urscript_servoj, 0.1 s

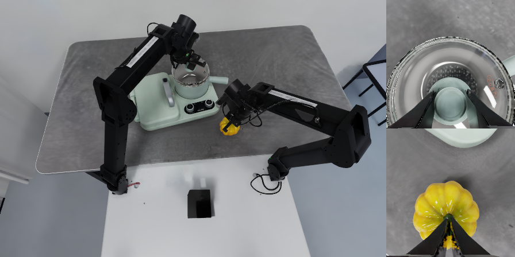R joints 37 71 50 -52 -1 -5, 203 -155 85, 20 15 -97, 68 -74 3, 3. L joints -38 121 124 -61 0 0, 424 -5 190, 40 -29 -87, -59 -81 -1, 30. Camera -195 21 816, 46 -2 -89, -8 -100 -2
servoj([0.6518, 1.2410, 0.8666, -0.9003, -0.0193, -0.0842]) # right
rq_move(247) # right
servoj([-0.6554, 2.1162, 2.1651, -1.0711, -0.0024, 0.0047]) # left
rq_move(170) # left

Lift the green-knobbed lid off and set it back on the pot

servoj([0.6598, 1.1969, 1.0287, -1.0851, -0.0138, -0.0800]) # right
rq_move(255) # right
servoj([-0.6278, 2.0869, 2.2419, -1.1695, 0.0044, -0.0144]) # left
rq_move(255) # left
